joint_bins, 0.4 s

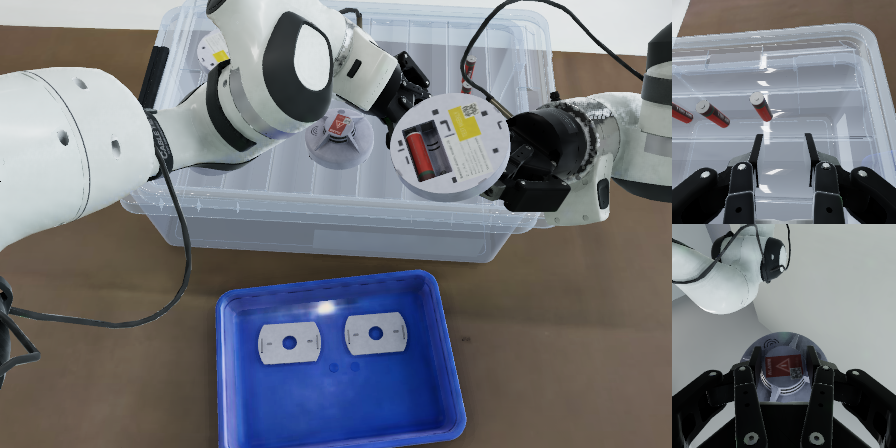R joints 19 0 -7 -130 97 56 65, 323 -59 454, -54 72 44, -76 -64 11, 45. L joints -25 13 -15 -106 -50 141 91, 548 -79 234, 9 -71 -70, -99 -1 -11, 36. Camera 1 13 910, 50 4 -87, 7 -100 -1

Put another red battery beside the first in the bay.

128 128 128 128 128 128 128 15 131 137 126 128 106 127 135 104
